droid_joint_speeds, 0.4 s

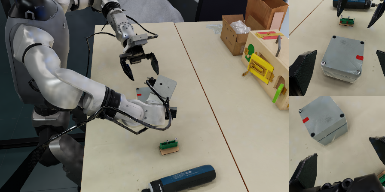R joints -70 -76 89 25 64 -15 63, 297 -175 77, 15 74 -66, 98 -20 0, 79. L joints -71 58 -78 -19 -73 10 -3, 278 -43 111, 31 -87 -39, -94 -34 2, 78. Camera 224 -698 580, 6 76 -65, 100 -8 1

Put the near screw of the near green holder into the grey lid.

[0.27, -0.08, -0.04, 0.25, 0.30, -0.14, -0.01, 0.12, 0.00, 0.00, 0.00, 0.00, 0.00, 0.00, 0.00, 0.01]
